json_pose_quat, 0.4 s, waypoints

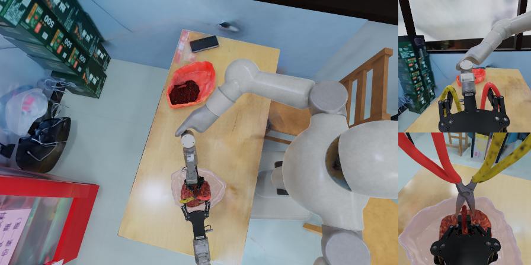R 420 75 96, -16 85 -50, 98 18 0, 9. L 419 110 266, 18 -98 10, -98 -18 1, 70. Camera 404 85 1172, 1 -26 -97, -100 -3 0
{"right": {"position": [0.420, 0.075, 0.096], "rotation": [0.387, -0.554, -0.665, -0.320], "gripper": 0.009}, "left": {"position": [0.419, 0.110, 0.266], "rotation": [0.478, 0.516, -0.428, 0.567], "gripper": 0.070}}

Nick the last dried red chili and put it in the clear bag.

{"right": {"position": [0.422, 0.075, 0.098], "rotation": [0.384, -0.555, -0.664, -0.322], "gripper": 0.008}, "left": {"rotation": [0.478, 0.517, -0.428, 0.566], "gripper": 0.067}}
